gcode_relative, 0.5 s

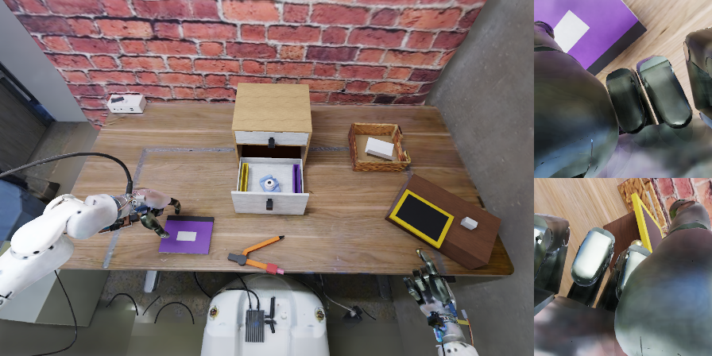R 347 -419 116, 94 9 33, -34 29 89, 43, tips 40 -135 242, 41 -190 243, 32 -140 150, 53 -143 143, 67 -149 120. L 439 304 85, -25 -16 -96, 97 -7 -24, 73, tips -15 126 242, -15 212 239, 4 149 142, 22 154 133, 41 162 118. Camera 148 3 833, 52 0 -85, 1 -100 0

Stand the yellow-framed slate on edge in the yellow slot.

T1 G91 G1 X28.5 Y-6.6 Z-30.6 A15.6 B13.8 C-13.3 S41.6
T2 G91 G1 X0.0 Y0.0 Z0.0 A0.0 B0.0 C0.0 S76.0
